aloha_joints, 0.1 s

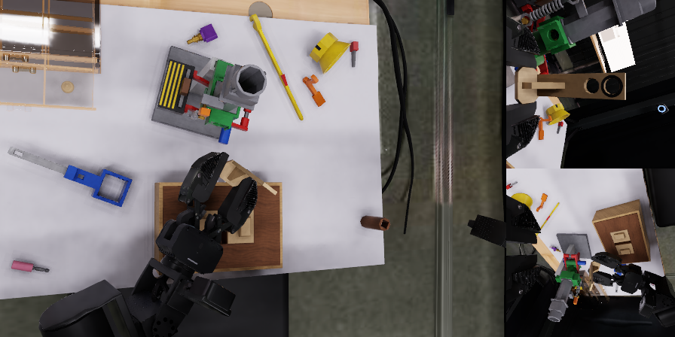R joints 60 -61 -90 -135 -23 -52 73, 237 -248 400, 33 61 -72, 13 73 67, 13. L joints 8 55 -55 -142 4 12 35, 319 11 183, 85 -52 -8, -52 -80 -31, 40. Camera 292 202 876, 4 -30 -95, -1 -95 30
[0.137, 0.966, -0.953, -2.477, 0.074, 0.202, 0.604, 0.48, 1.049, -1.067, -1.573, -2.354, -0.406, -0.903, 1.276, 0.16]

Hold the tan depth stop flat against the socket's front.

[0.205, 0.931, -0.929, -2.444, 0.157, 0.156, 0.702, 0.00, 1.049, -1.067, -1.573, -2.354, -0.406, -0.903, 1.276, 0.17]
